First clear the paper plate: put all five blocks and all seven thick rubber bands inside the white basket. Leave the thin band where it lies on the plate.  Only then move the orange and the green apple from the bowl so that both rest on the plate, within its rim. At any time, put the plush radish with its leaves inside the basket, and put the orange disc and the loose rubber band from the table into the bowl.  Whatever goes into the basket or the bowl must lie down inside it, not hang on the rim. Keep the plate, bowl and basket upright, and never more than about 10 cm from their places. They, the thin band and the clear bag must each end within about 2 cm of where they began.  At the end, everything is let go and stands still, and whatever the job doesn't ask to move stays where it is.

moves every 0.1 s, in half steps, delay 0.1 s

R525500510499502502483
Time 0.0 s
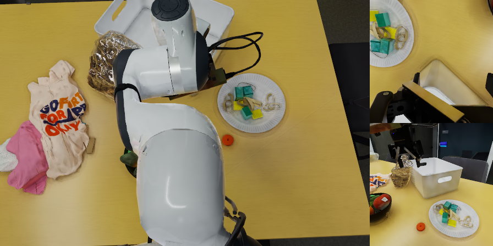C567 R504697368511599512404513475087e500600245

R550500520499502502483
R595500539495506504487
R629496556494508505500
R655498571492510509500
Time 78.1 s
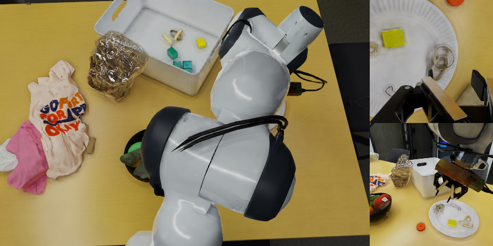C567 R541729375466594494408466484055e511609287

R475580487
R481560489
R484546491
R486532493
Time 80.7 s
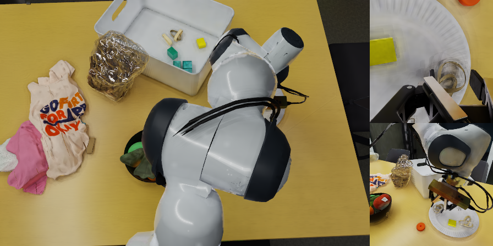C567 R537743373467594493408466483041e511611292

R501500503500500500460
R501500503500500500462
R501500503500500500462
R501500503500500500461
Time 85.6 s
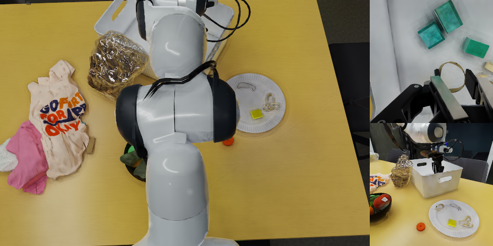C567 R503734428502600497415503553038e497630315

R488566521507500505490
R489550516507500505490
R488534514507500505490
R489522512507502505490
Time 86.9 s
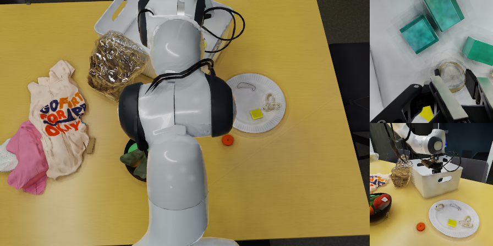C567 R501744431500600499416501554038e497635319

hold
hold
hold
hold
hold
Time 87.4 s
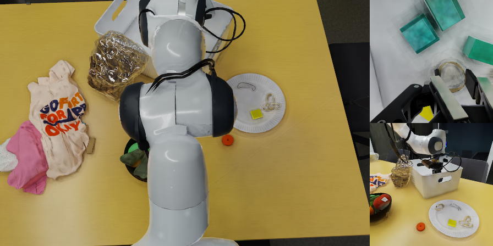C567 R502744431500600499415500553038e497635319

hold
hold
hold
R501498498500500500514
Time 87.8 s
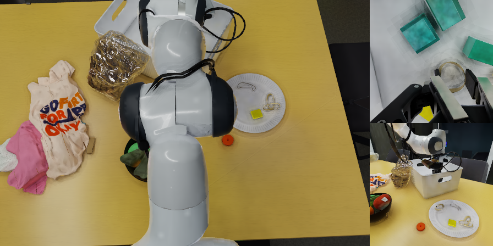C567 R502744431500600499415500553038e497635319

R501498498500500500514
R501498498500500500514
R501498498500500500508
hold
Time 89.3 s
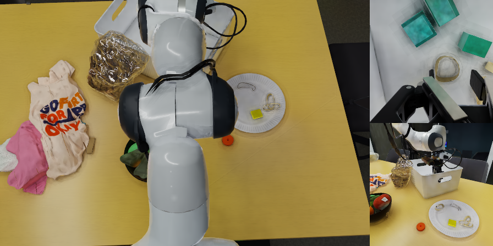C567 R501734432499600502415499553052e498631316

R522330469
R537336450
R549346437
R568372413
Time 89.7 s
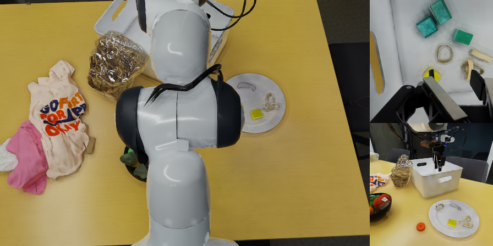C567 R505709428499600502415498553052e499622308

R582396392
R596432369498496503500
R601458354500490510500
R604486343505484518500
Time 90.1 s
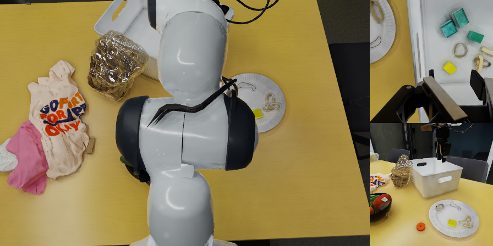C567 R518694415497600502414497551052e502613295

R601504344507480525500
R596530350512478528500
R592550357514476529500
R579582375517476529500
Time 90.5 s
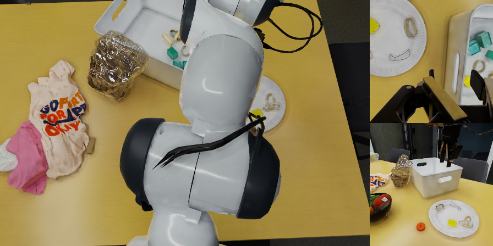C567 R537697391480598505410480539052e507605280

R570606393517476529500
R546622423514480522500
R531628448512482518500
R514614476509486511500
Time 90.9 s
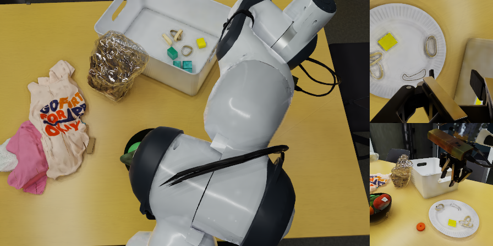C567 R544711378467594509410466529052e509604277

R508600496506490509500
R508566506502494504500
R509538511
R511516512
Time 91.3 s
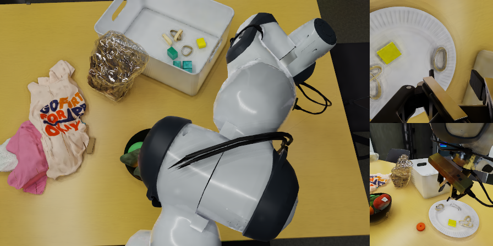C567 R544723376463592509411462524052e511606280

R511504512
R511502512
R511502512
R509502511
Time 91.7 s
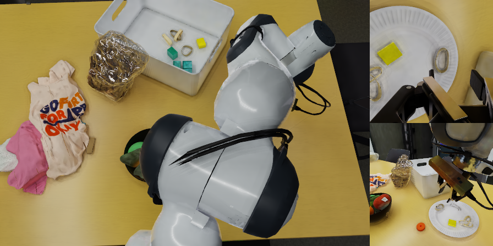C567 R544723377463592509411462524052e511606281

R508504510
R507506507
R505506503
R503504502
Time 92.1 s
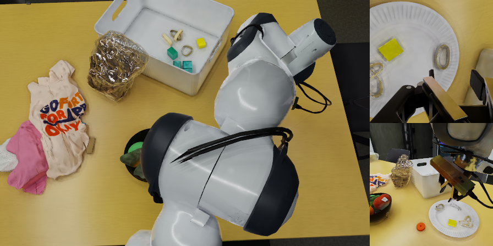C567 R545723378463593510410462524052e511607282

hold
hold
hold
R499498497
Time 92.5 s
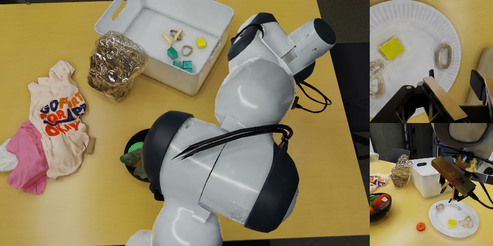C567 R546724378464593509410462524052e512607283

R498498496
R497498498
R497498498
R497498498
R497498498
R483518500500502500490
R469540503500506500490
R459566506500506500493
R454590507499508497500
R461592507
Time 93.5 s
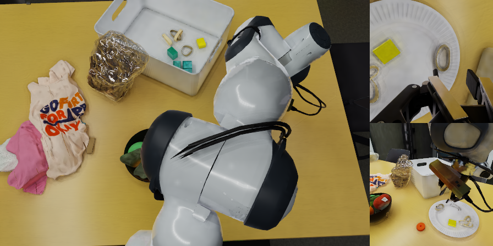C567 R542730379463592511411462526042e511608284

R471586504
R481566504
R488552504
R491538503
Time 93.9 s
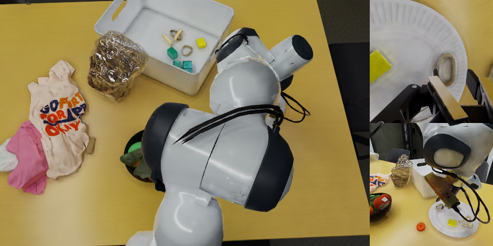C567 R538740379464593510412462529042e512610289

R492530502
R493522500
R494514501
R494510501
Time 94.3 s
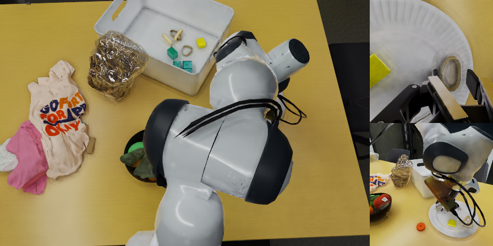C567 R538743380464593511412462529042e512611291

R494508501
R494508501
R494508501
R494508498
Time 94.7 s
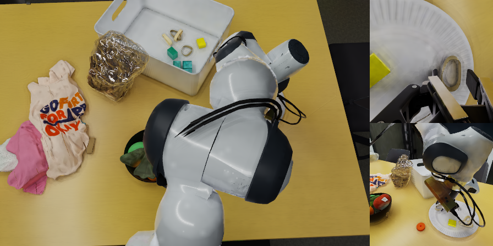C567 R537743380464593511412463528042e512611291

R497506498
R497504498
hold
hold
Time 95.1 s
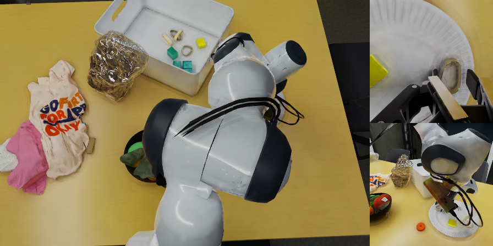C567 R537744380465593511411463528042e512611291

hold
hold
R502498501500500500460
R500498500500500500460
R502498501500500500461
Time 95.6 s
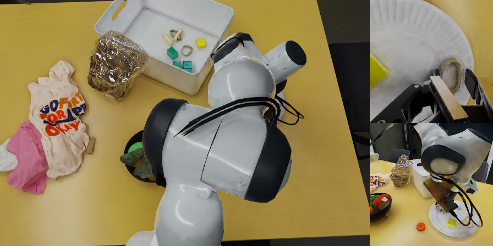C567 R537744380465593511411463528029e512611291

R502498501500500500471
R500498500500500500473
R500498500500500500473
R502498501500500500473
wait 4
R500476500
R500454500
R501422498
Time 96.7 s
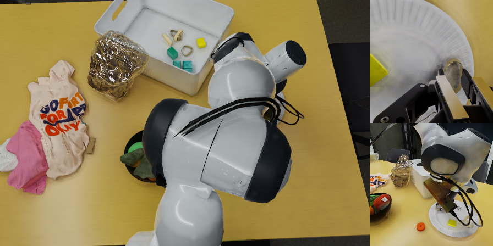C567 R537742381465593512411463527027e511610289

R499400494
R496396488
R494402484495500504490
R493434483493502503490
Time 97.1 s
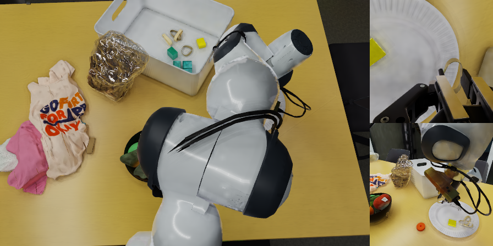C567 R538730382465593514411463525027e510608285

R495464482492502504490
R495488482491502503490
R495500482489500502490
R497500483490500500490
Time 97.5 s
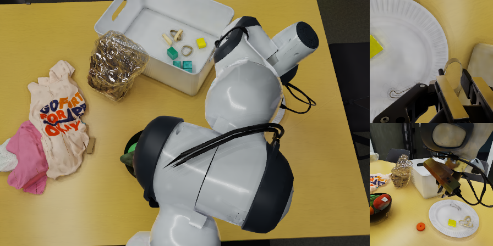C567 R537726382465592515411462525027e509606281

R497500486492502502490
R497498491494502501490
R499498494
hold
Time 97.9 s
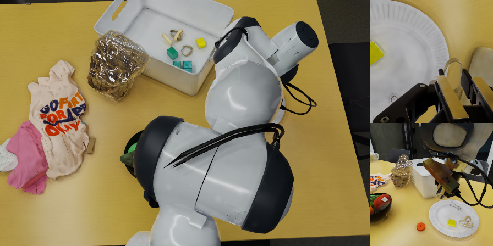C567 R537726380464593511411463527027e509606281

hold
R499496502
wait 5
R500472500497504498490
R500444500496508495490
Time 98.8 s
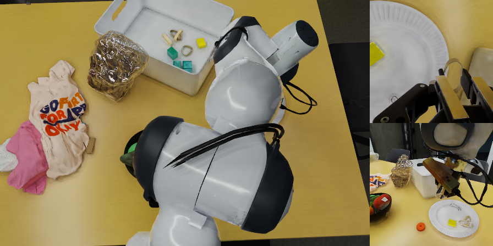C567 R537725380465593511411463528027e509606280

R493398510492518487490
R485364519491526482490
R463354547487536476490
R441360571485542473490
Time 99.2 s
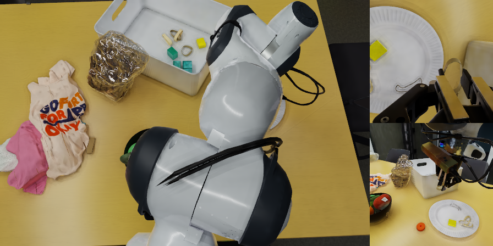C567 R536709382474596509412472539027e507604276

R418400604482546470490
R406442629480548469490
R400484647481544472490
R403512661481542472490
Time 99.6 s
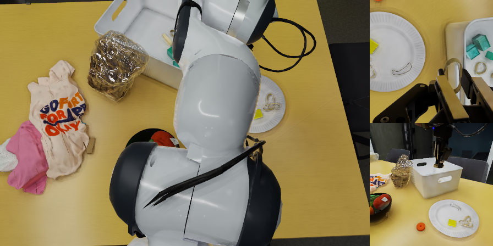C567 R522692395491599506421489561027e503605277

R408544668484530481490
R412564670489520488490
R425604650492510494490
R439634630494506498490
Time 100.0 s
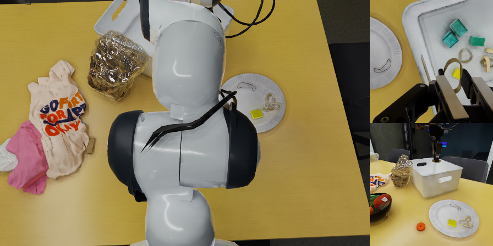C567 R508697416501600502430499571027e499613295

R459664594
R475680568
R486670549
R490652535
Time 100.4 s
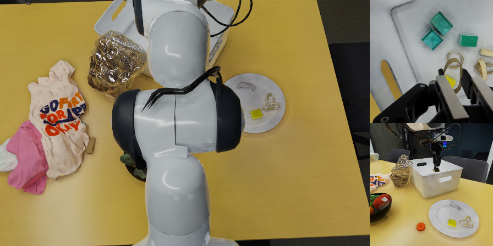C567 R504720425502600498431503572027e498624309

R490620525
R489596519505498503490
R488574514505498503490
R488562511504498505490
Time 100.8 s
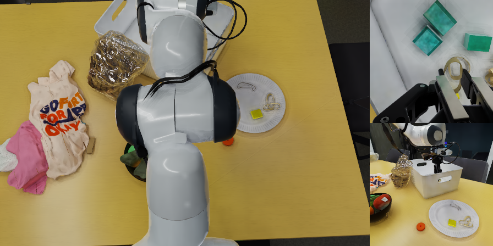C567 R504735427503600497431504572027e497630315

R487544508504498505490
R487534508504498505490
R487524508505498506490
R487522508505498506490
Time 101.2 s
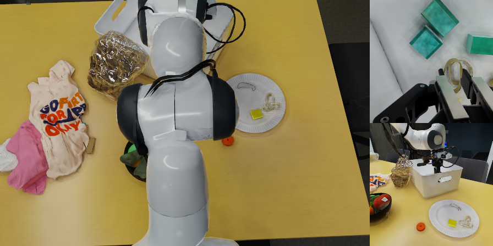C567 R504738427503600497431504572027e497631316

R487522508504500505490
R487522505504500505490
R489520505504500505490
R493516503
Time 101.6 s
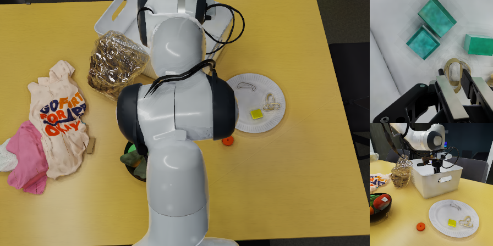C567 R503740428502600499430502572027e497631316

R497508501
hold
hold
R500496500
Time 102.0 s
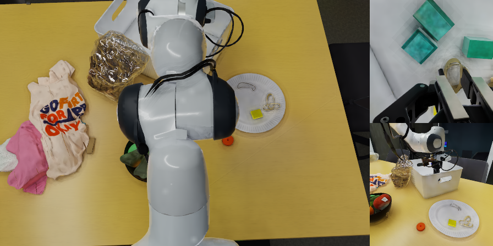C567 R503741428501600500431501572027e497632316

R500496500
R500496500
R500496500
R500496500
R500496500
R500496500
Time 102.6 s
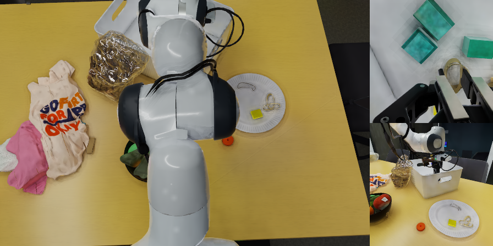C567 R502741428501600500431501572027e498632316

R500496500
R500496500500500500514
R500498500500500500513
R500498500500500500513
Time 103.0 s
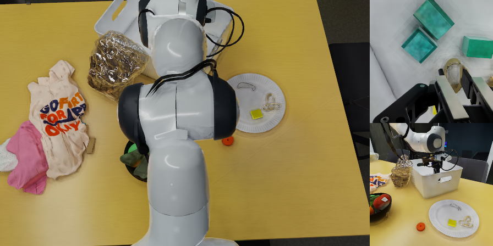C567 R502740428501600500430501572037e498631316

R501500498498500499505
hold
hold
hold
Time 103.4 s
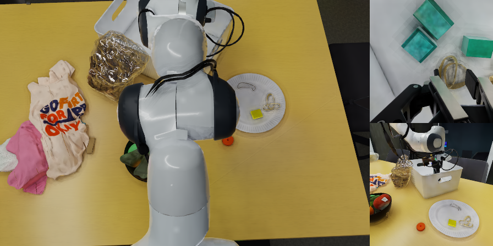C567 R502740428501600500430501572039e498631316

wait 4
R501474498
R501446498498502499500
R500398500500506500500
R501360498500510500500
R506332492500516500500
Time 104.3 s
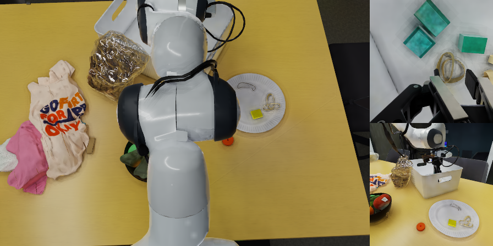C567 R502731429500600499431501572039e498629314

R507320486500520500500
R527330465500522500500
R544344448500524500500
R571384418500526500500
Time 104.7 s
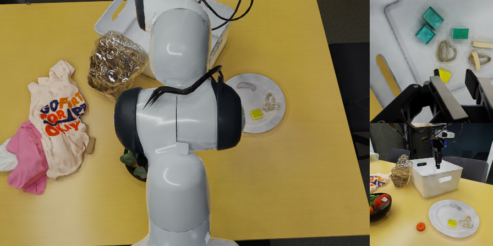C567 R506704426501600500436500577039e499621306

R592418396500526500500
R608460373499528502500
R615488356499528502500
R615504348499528502500
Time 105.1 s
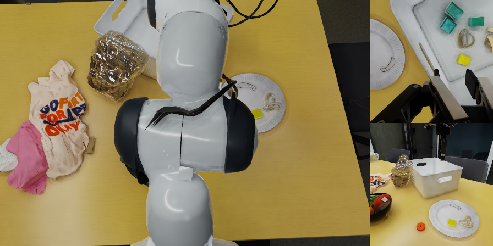C567 R524692409500600498447502585039e502612293

R612510349502526501500
R611512353506524499500
R614512357507522497500
R611526361507520497500
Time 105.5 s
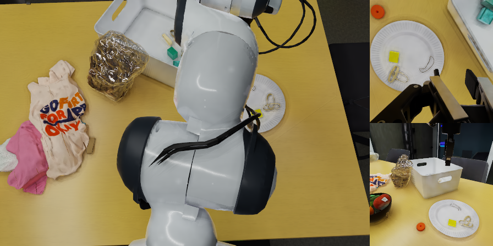C567 R540692392499600497458503591039e505606281

R609538364507520497500
R595578381507518497500
R581610398507516497500
R553634430505512496500
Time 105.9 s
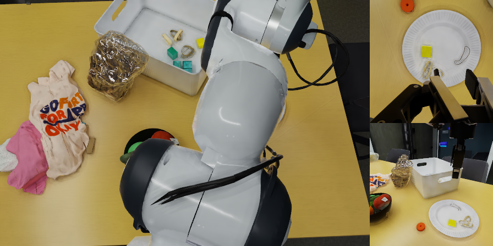C567 R558702372498600498469502595039e507603271

R531644456505510496500
R514626480505506496500
R505610496505506496500
R504572505505504496500
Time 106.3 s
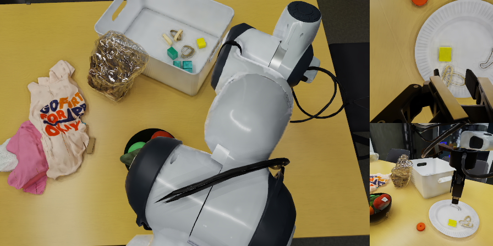C567 R560718367499600497471502596039e508603272

R506540509507504497500
R505518511507504497500
R503506509507504497500
R503504509506502499500
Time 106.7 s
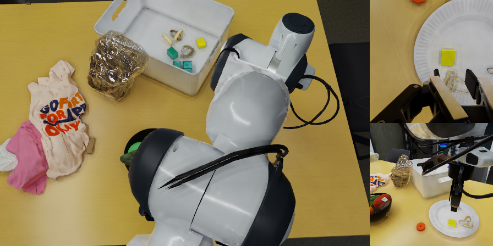C567 R560723367499600498472502596039e508604275

R502504508506502499500
R501506506
R501506503
R500504500
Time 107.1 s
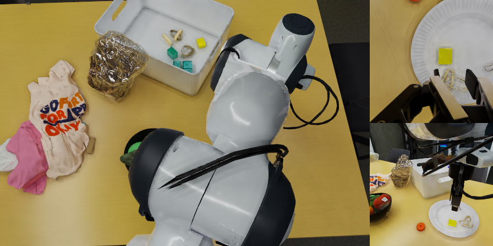C567 R560723368500600500473500596039e508604275

hold
hold
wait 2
R500524500
R498548499
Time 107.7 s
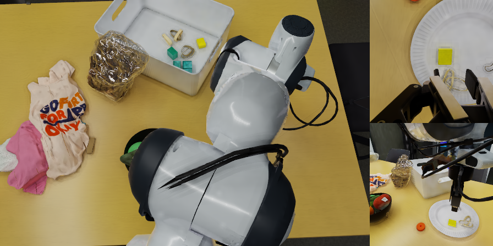C567 R560724368500600500473500596039e509604276

R498578499
R500598500
R502596501
R503586502
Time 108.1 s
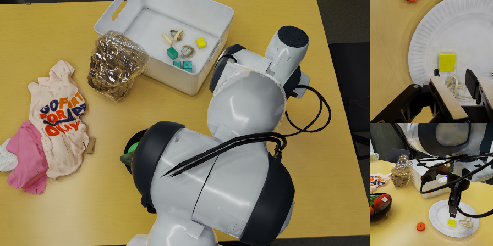C567 R559735367500600500475500597039e509606280

R504564505
R504548505
R502534504
R502526504
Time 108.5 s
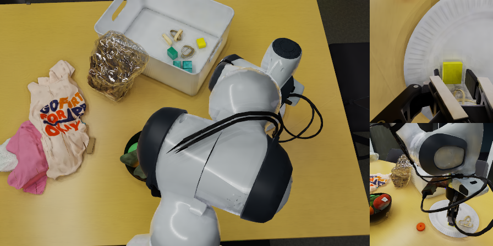C567 R560744367500600500475500597039e510608286

R502516504
R502510504
R501506503
R501504503
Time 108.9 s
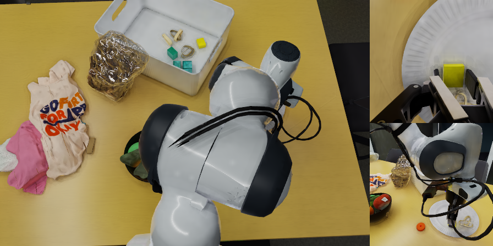C567 R560745367500600500475500597039e511609287

R501504503
R501502503
hold
hold
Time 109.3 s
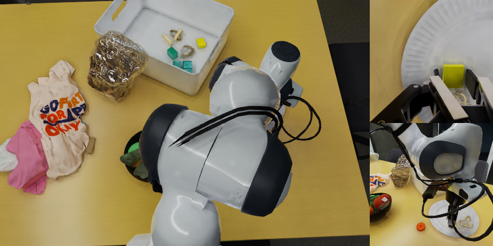C567 R560746367500600500473500596039e511609287

hold
hold
hold
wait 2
R502500501500502500460
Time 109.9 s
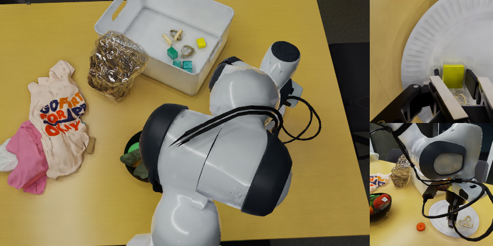C567 R560746368500600500473500596038e511609287

R502500501500502500460
R502500501500502500464
R500500500500500500473
R500502500500500500473
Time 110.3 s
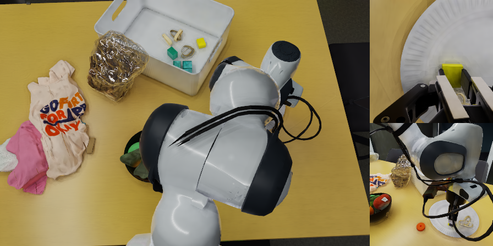C567 R560745368500600500473500596026e511609287

R500500500500500500473
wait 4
R500478500
R500456500
R498426499
R496398492
R494392484
R495394479
